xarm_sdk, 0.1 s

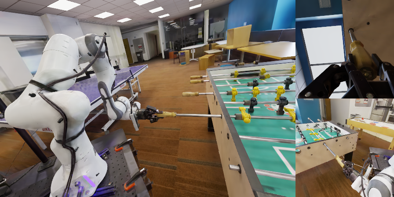R 457 132 74, 71 -71 1, 8 6 -99, 37. Camera 170 -440 490, 32 85 -41, 89 -42 -19
arm.set_servo_cartesian([456.5, 131.8, 73.5, -89.2, 5.9, -135.0])
arm.set_gripper_position(354)

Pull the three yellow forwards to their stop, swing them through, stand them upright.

arm.set_servo_cartesian([444.3, 148.5, 72.7, -90.1, 5.4, -135.3])
arm.set_gripper_position(4)
